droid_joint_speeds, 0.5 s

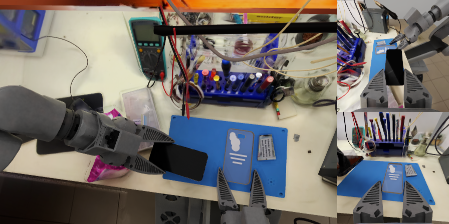R joints -108 -5 -36 -138 23 -59 -52, 423 -12 20, 76 4 -65, 6 -100 0, 82. L joints 28 72 67 -95 -30 4 -76, 449 181 96, -11 -62 -77, -98 17 0, 69. Camera 434 102 660, 22 14 -97, 12 -99 -12

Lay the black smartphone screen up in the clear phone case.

[0.00, 0.00, -0.01, 0.00, -0.01, 0.00, -0.01, 0.42, 0.00, 0.00, 0.00, 0.00, 0.00, 0.00, 0.00, 0.76]
